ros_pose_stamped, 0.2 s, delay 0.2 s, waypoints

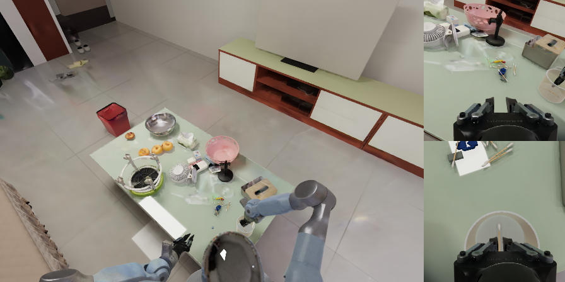R 453 -165 43, 12 7 -99, 46 -89 -1, 9. L 361 144 174, 70 -42 -58, -38 -90 19, 22. Camera -103 45 1387, 69 -3 -73, -5 -100 -1
right_pose: {position: {x: 0.4526, y: -0.1650, z: 0.0428}, orientation: {x: -0.969, y: -0.237, z: -0.067, w: 0.021}}
right_gripper: {position: 0.0094}
left_pose: {position: {x: 0.3613, y: 0.1439, z: 0.1739}, orientation: {x: 0.878, y: -0.132, z: 0.425, w: 0.175}}
left_gripper: {position: 0.0217}

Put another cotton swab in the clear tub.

right_pose: {position: {x: 0.4713, y: -0.1368, z: 0.1168}, orientation: {x: -0.969, y: -0.236, z: -0.070, w: 0.020}}
right_gripper: {position: 0.0092}
left_pose: {position: {x: 0.3615, y: 0.1438, z: 0.1740}, orientation: {x: 0.878, y: -0.134, z: 0.424, w: 0.177}}
left_gripper: {position: 0.0225}
